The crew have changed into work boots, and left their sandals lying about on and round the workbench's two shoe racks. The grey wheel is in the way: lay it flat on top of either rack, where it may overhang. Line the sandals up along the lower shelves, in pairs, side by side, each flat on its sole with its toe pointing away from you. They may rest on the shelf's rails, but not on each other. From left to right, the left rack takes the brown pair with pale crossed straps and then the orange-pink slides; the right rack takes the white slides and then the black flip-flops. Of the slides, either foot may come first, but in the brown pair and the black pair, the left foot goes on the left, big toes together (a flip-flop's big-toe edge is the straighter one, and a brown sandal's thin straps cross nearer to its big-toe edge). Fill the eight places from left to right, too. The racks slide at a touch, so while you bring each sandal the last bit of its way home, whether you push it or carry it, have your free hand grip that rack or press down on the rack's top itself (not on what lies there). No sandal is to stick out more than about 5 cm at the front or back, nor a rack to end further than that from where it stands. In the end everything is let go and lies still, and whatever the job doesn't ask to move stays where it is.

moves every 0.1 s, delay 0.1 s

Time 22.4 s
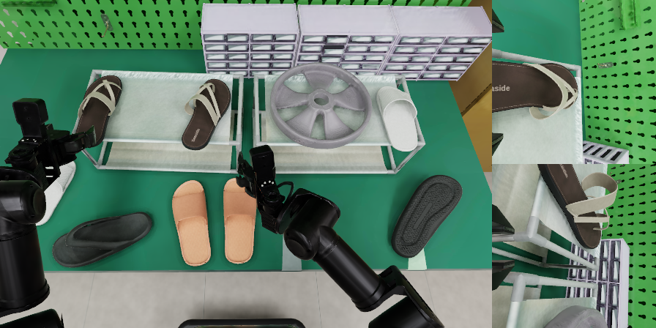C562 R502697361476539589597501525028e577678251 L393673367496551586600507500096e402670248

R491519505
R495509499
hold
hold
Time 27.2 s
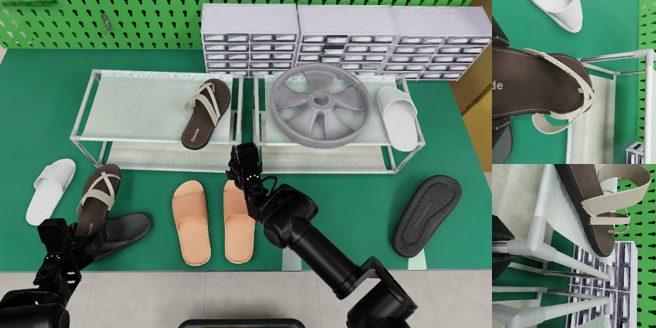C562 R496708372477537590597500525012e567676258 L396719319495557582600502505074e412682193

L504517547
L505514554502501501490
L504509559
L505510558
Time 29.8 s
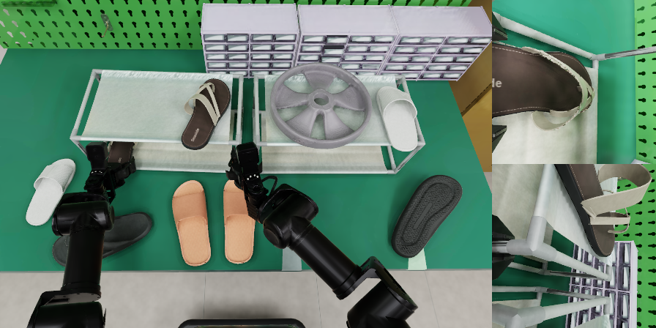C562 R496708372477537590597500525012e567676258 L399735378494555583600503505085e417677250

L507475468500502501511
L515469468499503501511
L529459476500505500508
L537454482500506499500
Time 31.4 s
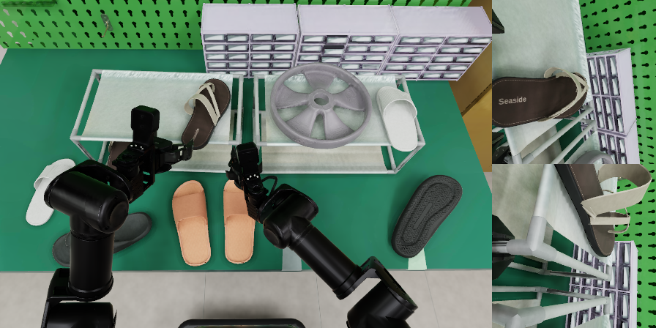C562 R496708372477537590597500525012e567676258 L461674365526552581595501469095e424677255

L518498507
L506499502e496496504
Le493497501
L497500501
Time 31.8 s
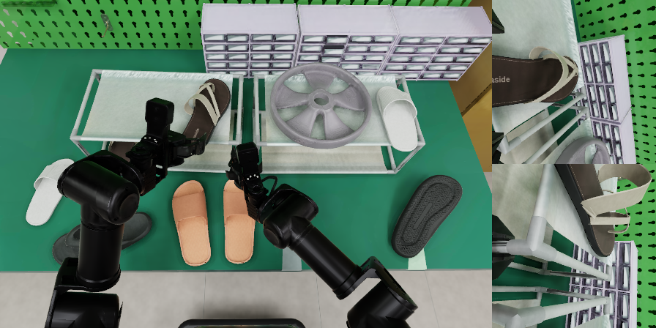C562 R496708372477537590597500525012e567676258 L465674367528552581594500467095e426675258

hold
hold
hold
hold
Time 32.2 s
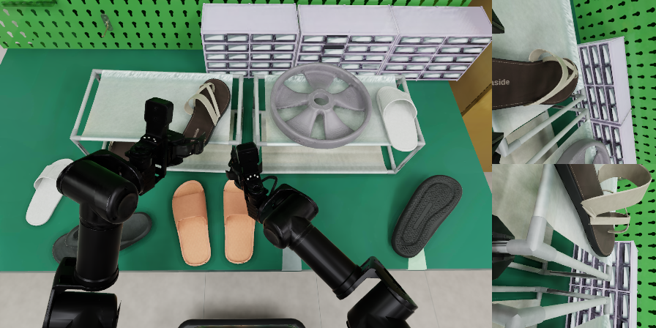C562 R496708372477537590597500525012e567676258 L465674367528552581594500467095e425675258

hold
hold
L504514508
L508527517
L510536518
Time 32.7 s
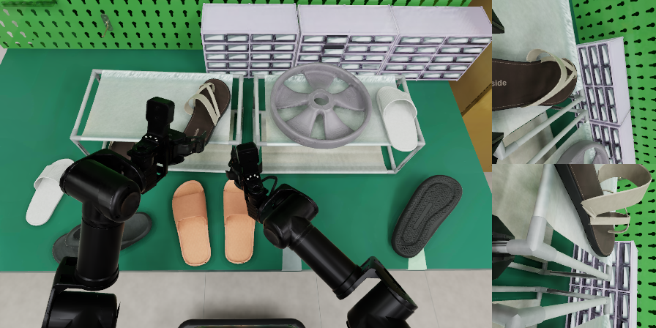C562 R496708372477537590597500525012e567676258 L467678371528551581595501467095e425675258

L509536517
L507531516e498497503
L507527515e498495505
L502514509500499501460
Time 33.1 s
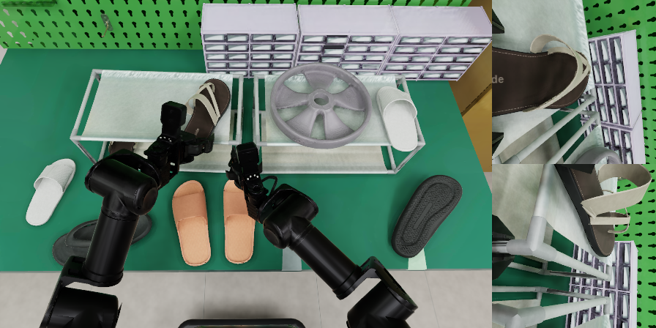C562 R496708372477537590597500525012e567676258 L469690378528552581594500467095e425674259

L501505503500500501460
L501499501500500500460
L501501500500500500460
L501501500500500500460
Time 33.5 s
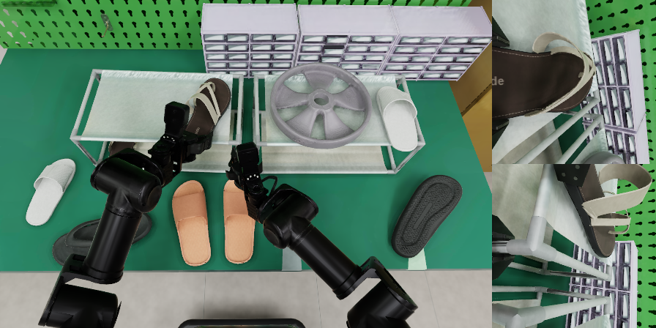C562 R496708372477537590597500524012e567676258 L470691378527552581595501468074e425674259

L501500500500500500460
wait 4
L499486497500499499490
L497472494
L487467481503495499490
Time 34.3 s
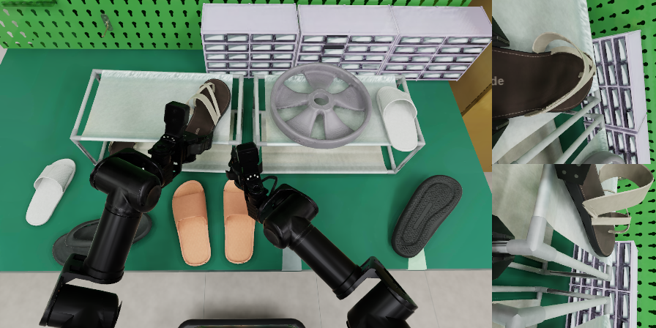C562 R496708372477537590597500524012e567676258 L470689377527553580595501468074e425674259

L479469469505491499490
L472488451503488499490
L466497442502486499490e495527451
L463505438501485499490e493525443
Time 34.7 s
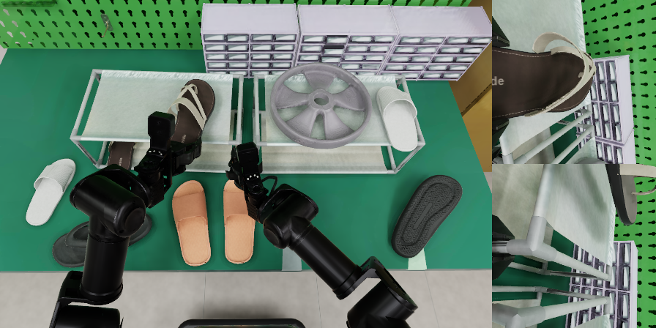C562 R496708372477537590597500524012e567676258 L460680359514550586599501484074e426682246

L460508438501484500490
L462511437502484500490
L464512437503484499490e488510422
L463519440503486500490e476498416
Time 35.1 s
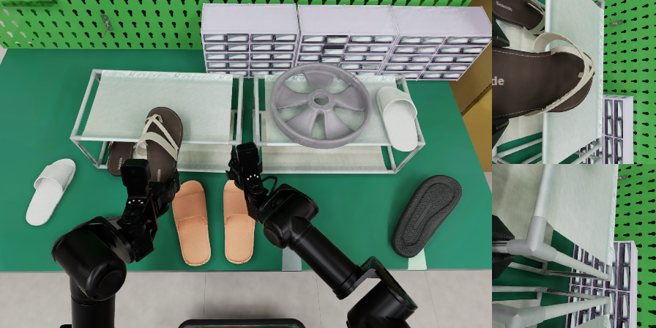C562 R496708372477537590597500524012e567676258 L445683335494546589600500507074e424688220

L462525442502488502490
L467540451497496501490
L471551461493503499490
L469560477491508500490
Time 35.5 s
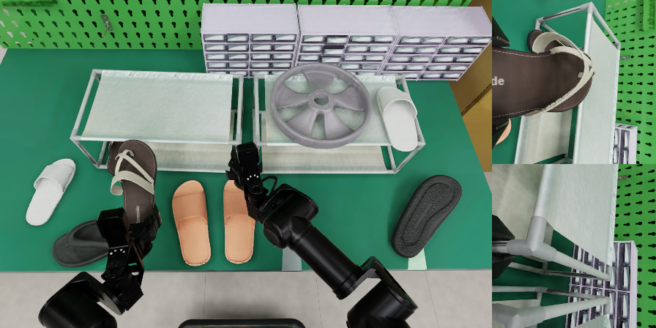C562 R496708372477537590597500524012e567676258 L433696317488547588599500513074e415683193

L472564489490512501490e465475484
L478552502492510502490
L485537512494506502490
L495516511498503500490
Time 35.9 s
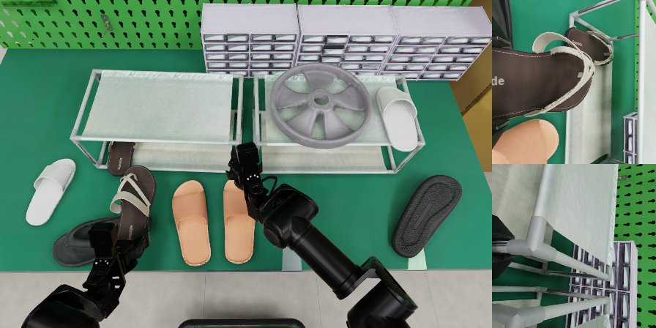C562 R496708372477537590597500524012e567676258 L425718316500557582600501500074e406677188

L498502507
L500497503
L500497502
L500497502
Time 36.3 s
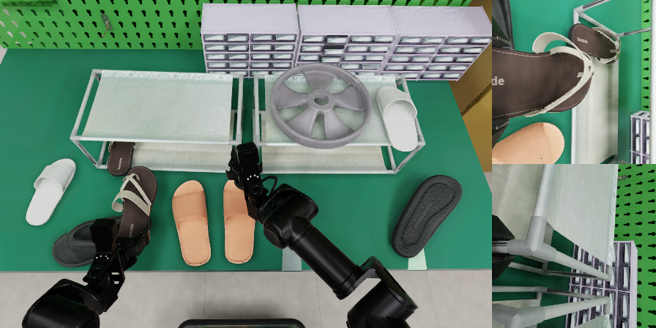C562 R496708372477537590597500524012e567676258 L424719317500557582600501499074e404677190

L500497502
L500497502
L500498501
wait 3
L501508516
L502517532
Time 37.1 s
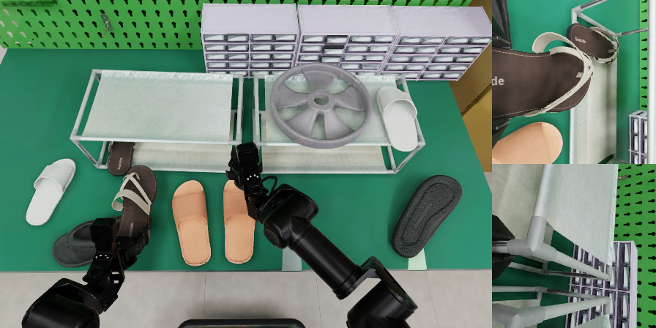C562 R496708372477537590597500524012e567676258 L424720319500557582600501499074e405678194

L504519547502501500490
L505516554503501499490
L505512558
L505510559502500499490
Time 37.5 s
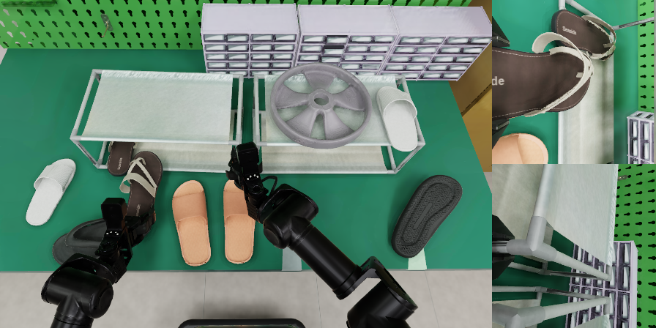C562 R496708372477537590597500524012e567676258 L425727339501555583600501498074e408682210

L505506561
L506506560
L505505558
L505506555
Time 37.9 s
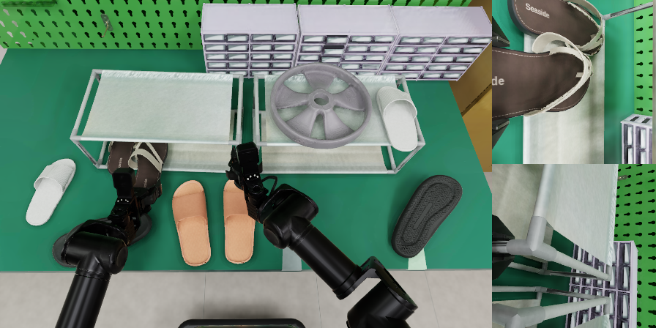C562 R496708372477537590597500524012e567676258 L426730362501554584600501498074e413683231

L504510546
L504512539
L503514528
L504515521
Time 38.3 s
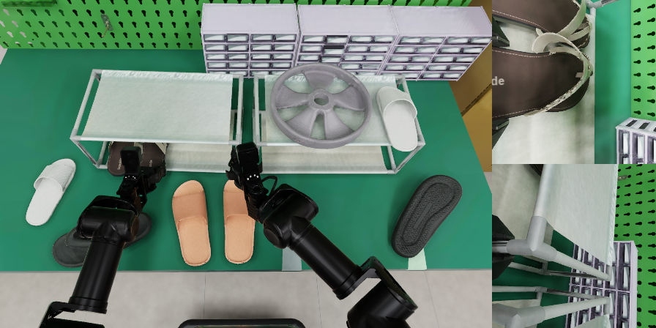C562 R496708372477537590597500524012e567676258 L426735377501553585600501498074e420680247

L503510511500500500514
L503504503500500500512
L502503499499500500510
L502503499
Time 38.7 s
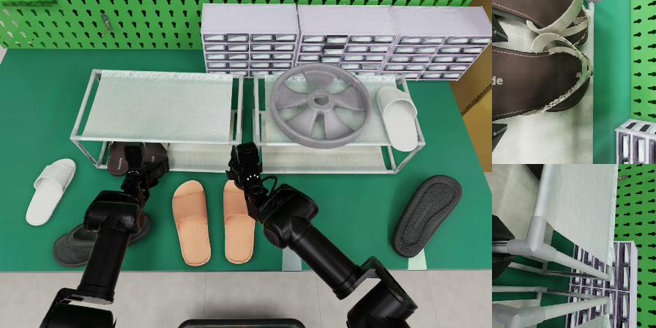C562 R496708372477537590597500524012e567676258 L426736380501553585600501498083e422678251

L502503499
L502503498
L502503498
L501503499
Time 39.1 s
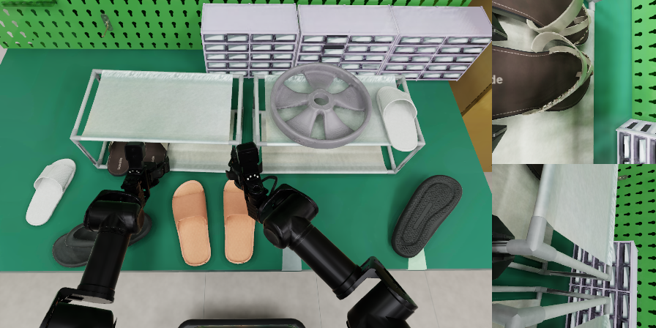C562 R496708372477537590597500524012e567676258 L426737380501553585600501498084e422678252

L501502499
hold
hold
hold
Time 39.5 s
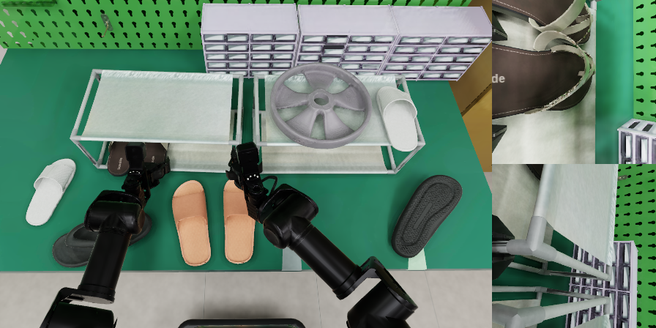C562 R496708372477537590597500524012e567676258 L427737380501554584600501498084e422679250

hold
L499491486
L499481472
L503477456502499500520
L510477447504498500520
L521483438504498499515
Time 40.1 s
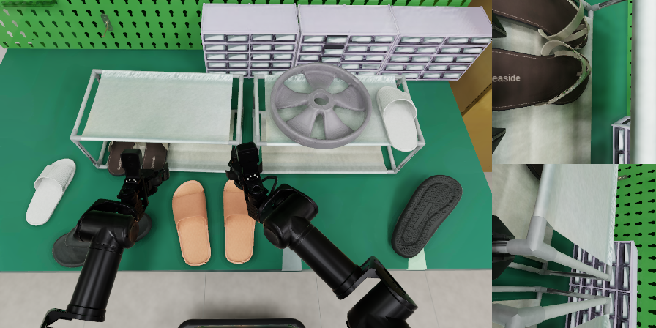C562 R496708372477537590597500524012e567676258 L429728366500551586600500500100e418684235

L527485435504497499505
L531488434503496499500
L534490434503496498500
L535492434502496498500
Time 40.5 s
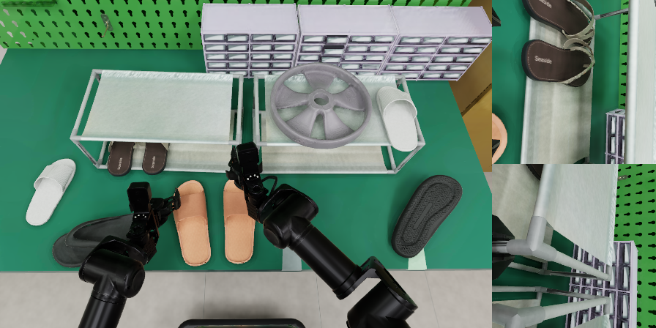C562 R496708372477537590597500524012e567676258 L441721341495545589600499506104e419687210

L536495433500496498500
L537496433499496499500
L538498433498496500500e504488454
L537502436496496500500e502487461
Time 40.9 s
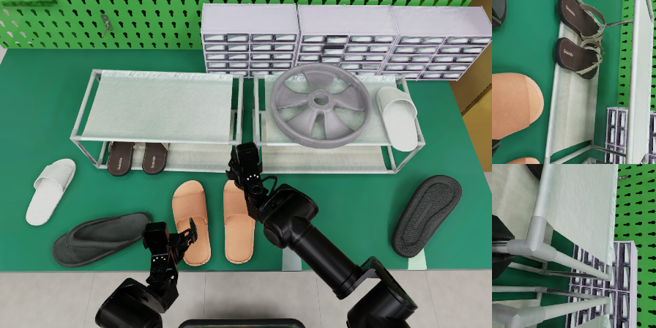C562 R496708372477537590597500524012e567676258 L454718316488545588599499514104e423686190

L536505440496497500500
L529511456496498500500
L524518468496498500500
L511512485e500499498
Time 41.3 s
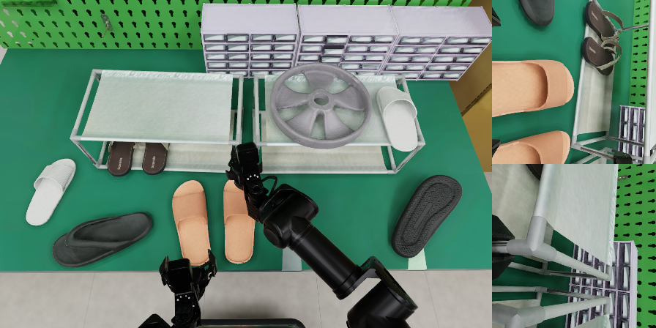C562 R496708372477537590597500524012e567676258 L465721298483549586598501519104e425682180

L505507494e495500502
hold
hold
hold
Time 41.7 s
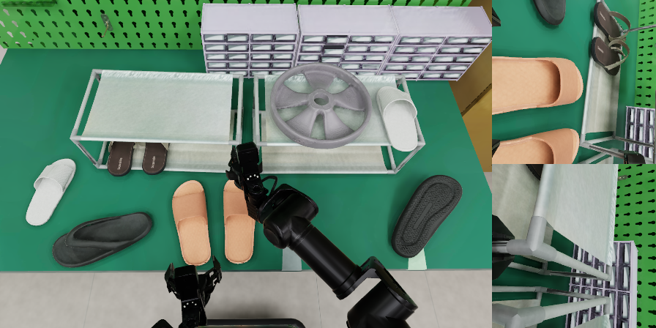C562 R496708372477537590597500524012e567676258 L467723296483550585598501519104e426683181

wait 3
L499513510
L498527520
L496532524
L496530524e500510526
L496527522e497509526
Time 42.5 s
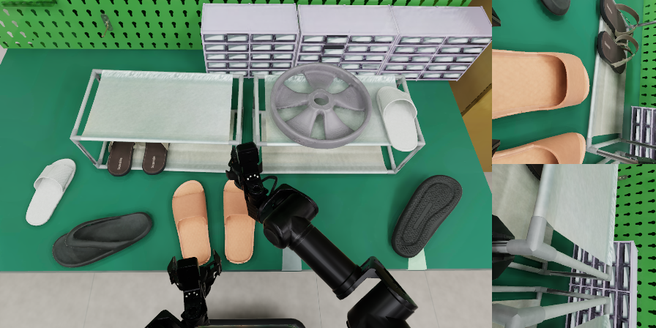C562 R496708372477537590597500524012e567676258 L466735304483550585598500519104e427685186

L496523520
L499513511501500500460
L500504504501500500460
L501500500500500500460
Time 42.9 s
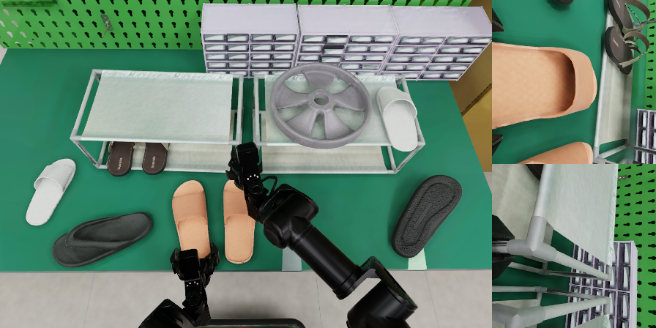C562 R496708372477537590597500524012e567676258 L465740309483549586598501519081e427687192

L501501499499500500460
L501501499500500500460
L501501500500500500460
L501501500
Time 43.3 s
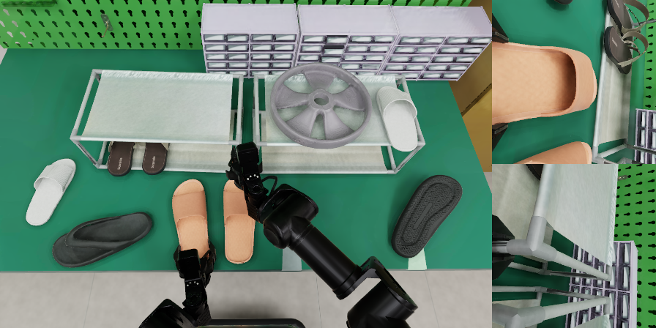C562 R496708372477537590597500524012e567676258 L465740309483549586598501519080e427688192

L500500499
hold
hold
hold
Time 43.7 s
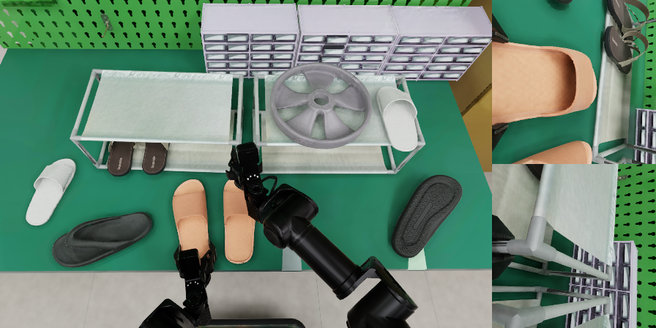C562 R496708372477537590597500524012e567676258 L465740309483549585598501519080e425687192

L497488500499501500490
L494476500499503499490
L479472504499509499490
L466475507498515500490
L460481512498515502490
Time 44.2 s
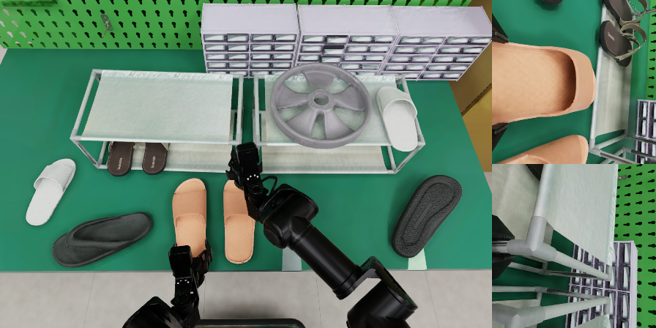C562 R496708372477537590597500524012e567676258 L459733309496554584600499506080e417684192

L466485515498513501490
L480491511499506501490
L490492507
L500495503
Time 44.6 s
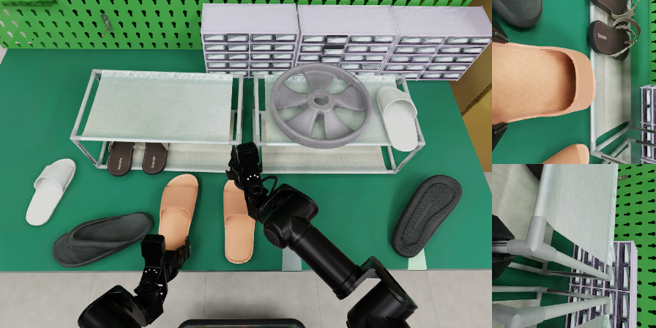C562 R496708372477537590597500524012e567676258 L450730312504556582600500495080e404679194

L500497502
L500497502
L500497502
L500497502
L500498502
L500498502
L500499501
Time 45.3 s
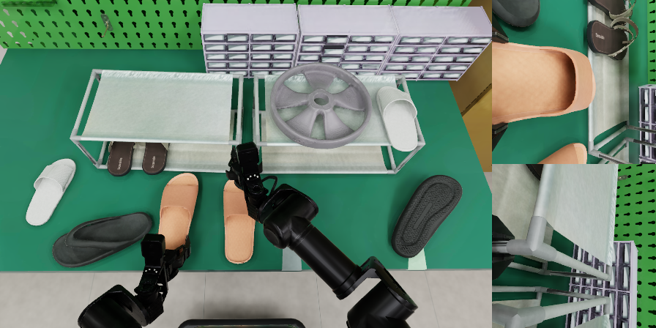C562 R496708372477537590597500524012e567676258 L451730312504556583600500495080e405679196

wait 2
L501499518501500500490
L501498536502499500490
L503496552
L504497557
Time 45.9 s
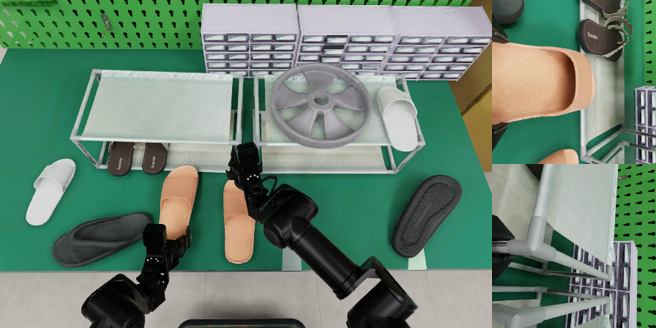C562 R496708372477537590597500524012e567676258 L451730324503555584600501496080e408682204

L504496561
L503496561
L504497561
L504499561
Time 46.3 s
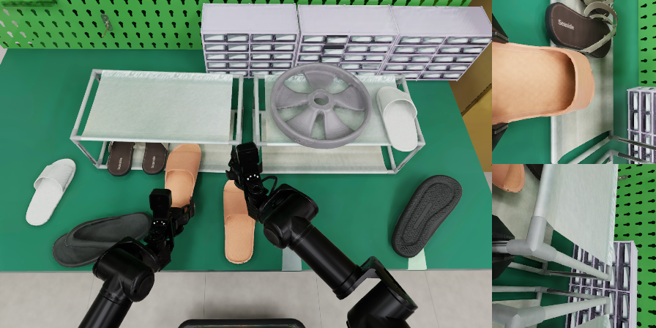C562 R496708372477537590597500524012e567676258 L451729347503555584600500496080e415685224

L504502559
L504504557
L503508548
L504510540
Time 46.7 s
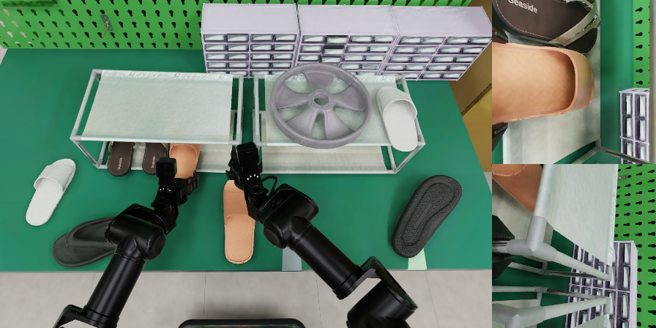C562 R496708372477537590597500524012e567676258 L452731369503554584600500496080e422683241

L503514528
L503514521
L501510511500500500514
L501504504500500500512
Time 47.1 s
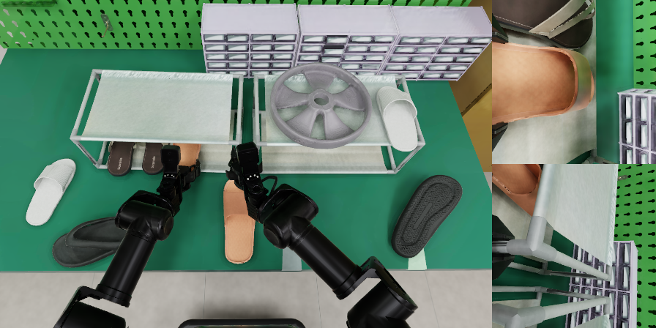C562 R496708372477537590597500524012e567676258 L452736378503554584600500496081e428681251

L501501500500500500510
L502502499
L502502499
L501502499
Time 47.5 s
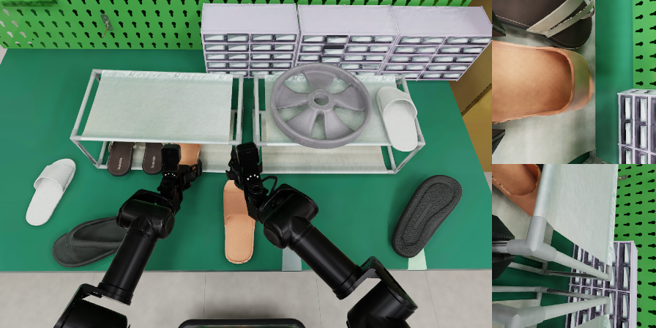C562 R496708372477537590597500524012e567676258 L453736378503554584600500496091e428681250

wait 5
L499491486
L498481472
L504478457502500500514
L512479449503500500514
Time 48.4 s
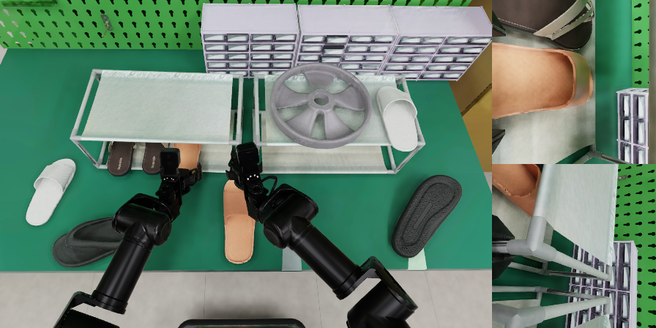C562 R496708372477537590597500524012e567676258 L453730369502553585600501497093e424683242

L525485440503500500510
L530487437503499501500
L536491435502500500500
L539493435502500499500
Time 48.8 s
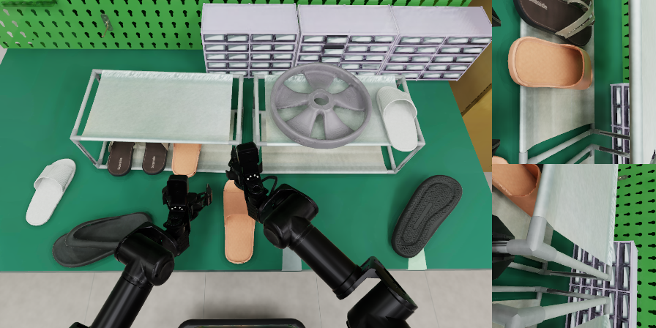C562 R496708372477537590597500524012e567676258 L462724349500549587600502498104e421688226

L540493436
L543495436500499499500e505502462
L542495437500499498500
L544496436499500498500
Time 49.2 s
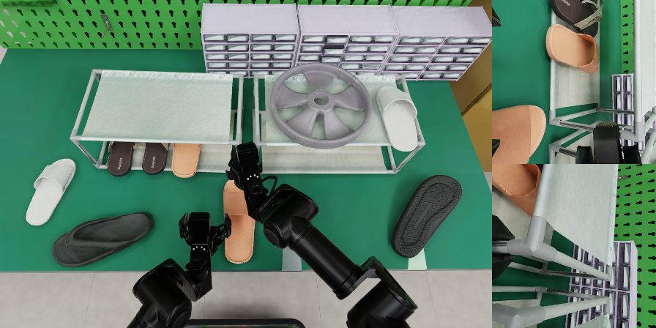C562 R496708372477537590597500524012e567676258 L479720322498546589600502501104e424689208

L541499439498499498500
L541501443497499498500
L534509458497500499500
L528514472497500499500e508501496
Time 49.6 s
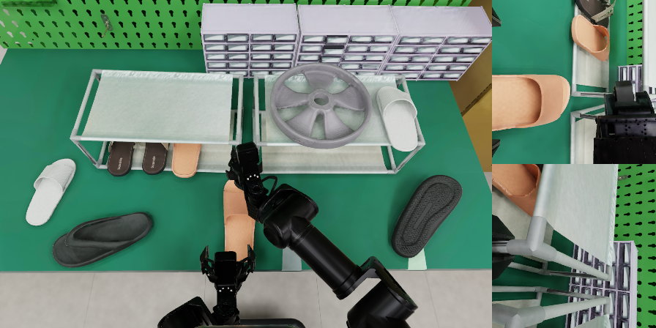C562 R496708372477537590597500524012e567676258 L494720301497548587600501503104e429689198

L513511487e502501503
L506503496
hold
hold
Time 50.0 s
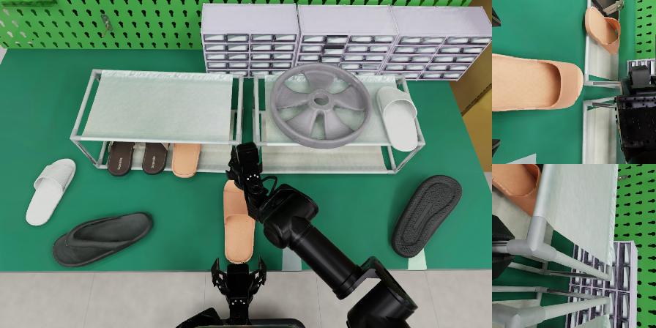C562 R496708372477537590597500524012e567676258 L498723298497550587600501504104e431690198

hold
L499513511
L499527521
L498532526
L498531525e503504524
L498527522e501503525
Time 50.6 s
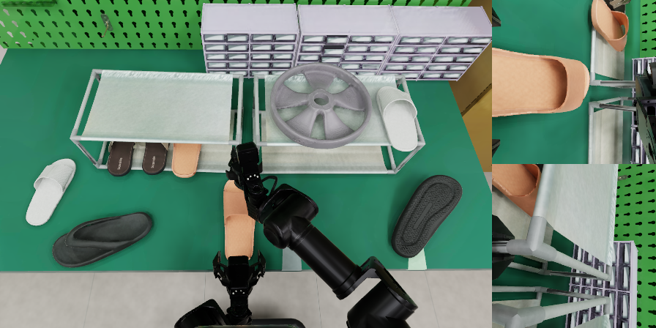C562 R496708372477537590597500524012e567676258 L498735306497550586600500504104e433691203

L498523521
L500513512501500500460
L500504504501500500460
L500500500500500500460
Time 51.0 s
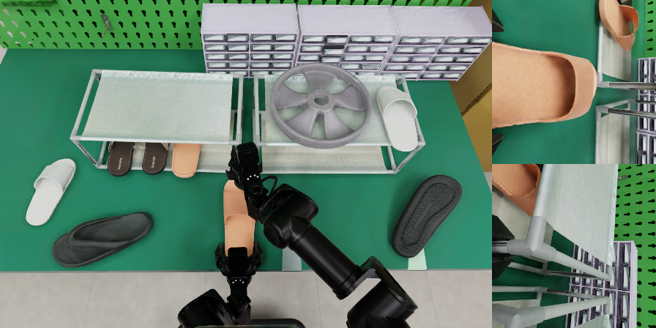C562 R496708372477537590597500524012e567676258 L497740311496549587600500504085e434692209

L500500500500500500460
L500500500500500500460
L500500500500500500460
hold
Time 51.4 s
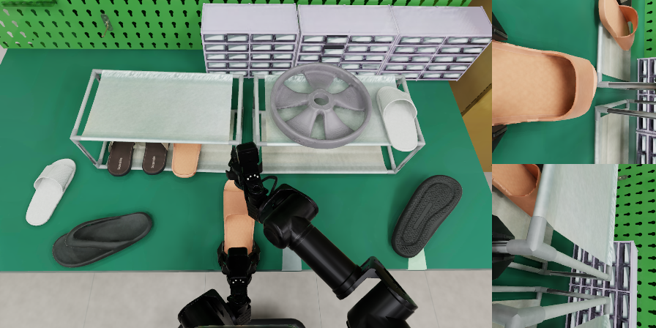C562 R496708372477537590597500524012e567676258 L497740311496549587600501504084e433691208

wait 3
L498489499
L496478498
L483473495499501499490
L471476492498502498490e462491495
L457482496498505500490e450486497
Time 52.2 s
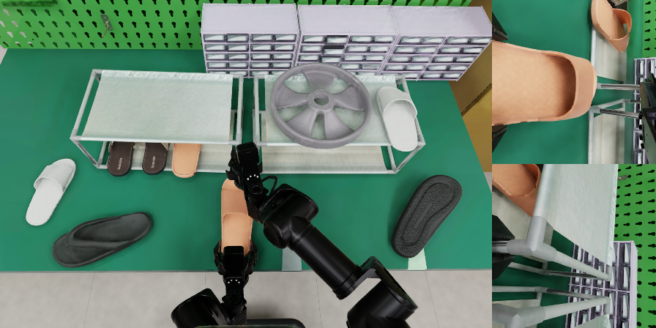C562 R496708372477537590597500524012e567676258 L492732309499552586600499502084e425689207

L452486502498508501490
L458491510498506501490
L468494514499504501490
L485495510
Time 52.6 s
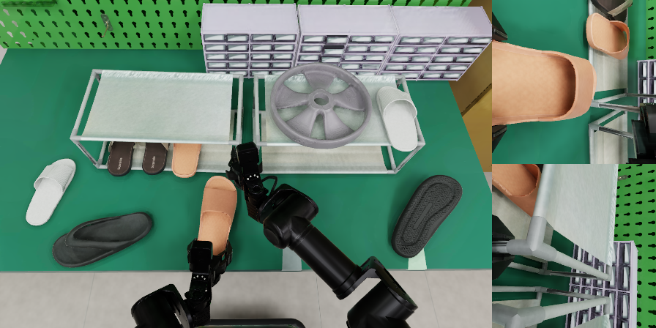C562 R496708372477537590597500524012e567676258 L477730310507555583600499492084e410684207

L493496506
L500497501
L500498501
hold
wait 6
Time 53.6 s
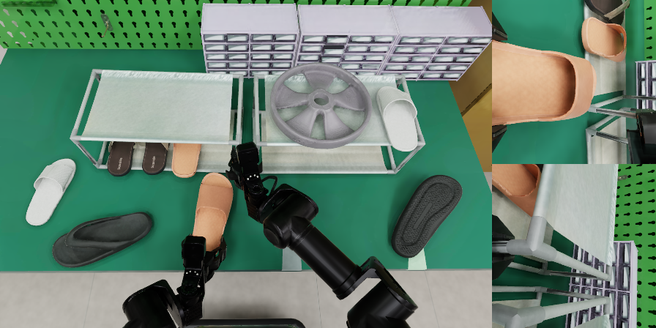C562 R496708372477537590597500524012e567676258 L475729311507555583600500492084e409684210

L501500518
L503500537500498501490
L502497554
L504497559
L502497561
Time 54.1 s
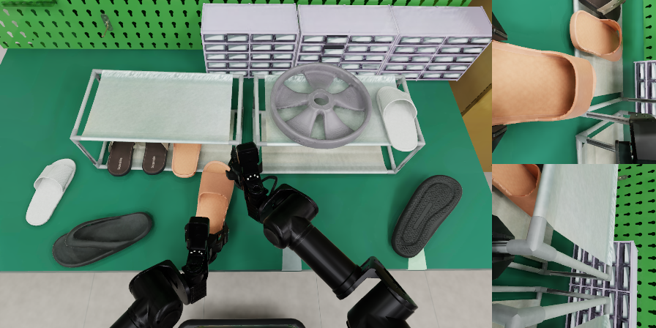C562 R496708372477537590597500524012e567676258 L476729329505555583600501493084e415686220

L502497561
L502498561
L502499561
L502503559499499500490
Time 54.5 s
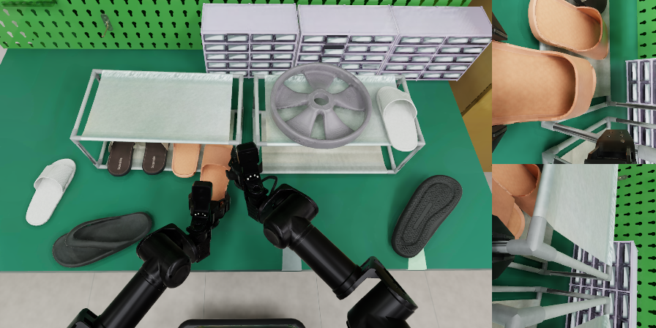C562 R496708372477537590597500524012e567676258 L477730352505555583600501493084e424685237

L502505558
L502507549
L503509540
L503514527
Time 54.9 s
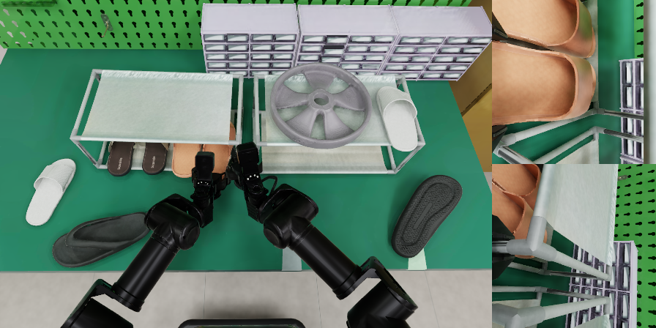C562 R496708372477537590597500524012e567676258 L477733372505556583600500494084e433681252

L502515520501500500490
L502511510501500500514
L502506502499500501512e500495507
L501503499499500501510e496497504
